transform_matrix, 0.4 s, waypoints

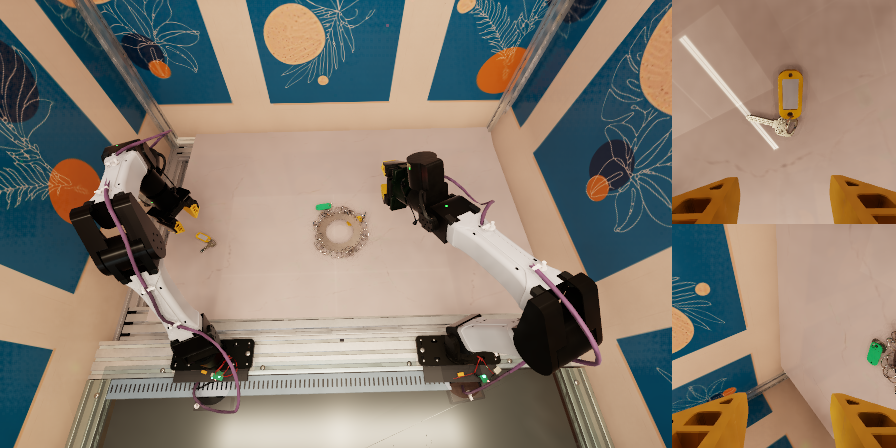R 380 -137 223, 79 35 -50, -53 -2 -85, 40. L 334 407 103, -10 -17 -98, 88 -47 -1, 41. Camera -114 -10 849, 50 0 -87, -2 -100 -1
right matrix: 0.307 -0.531 0.790 0.380 -0.936 -0.016 0.352 -0.137 -0.175 -0.847 -0.502 0.223; gripper: 0.040
left matrix: 0.458 0.883 -0.102 0.334 0.866 -0.470 -0.172 0.407 -0.200 -0.010 -0.980 0.103; gripper: 0.041

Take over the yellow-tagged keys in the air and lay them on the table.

done
